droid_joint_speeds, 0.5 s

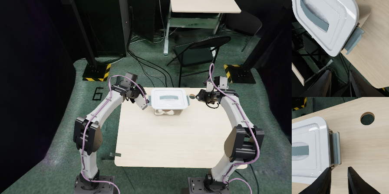R joints -5 104 89 -44 -20 10, 461 -290 198, 51 30 -80, -4 -93 -37, 21. L joints -24 115 104 -42 17 119, 459 50 215, 42 -51 -76, -35 67 -65, 23. Camera -80 29 969, 57 1 -82, 2 -100 0

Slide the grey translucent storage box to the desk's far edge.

[0.00, 0.00, 0.00, 0.00, -0.01, 0.00, 0.76, 0.00, 0.00, -0.01, 0.02, 0.00, 0.00, 0.76]
